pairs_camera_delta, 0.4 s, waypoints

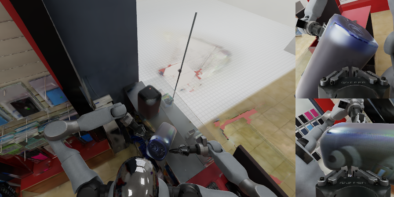R 152 353 935, -100 6 0, -1 -22 98, 10. L 11 285 970, 70 69 20, -65 73 -21, 10. Camera 1143, 2 -64 -77

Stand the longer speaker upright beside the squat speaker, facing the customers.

R: position x=+9 y=-38 z=-14 rotation rx=-1.9 ry=+0.7 rz=+3.0 grip=+2 | L: position x=+20 y=-29 z=-18 rotation rx=-1.2 ry=+0.9 rz=-1.0 grip=+2
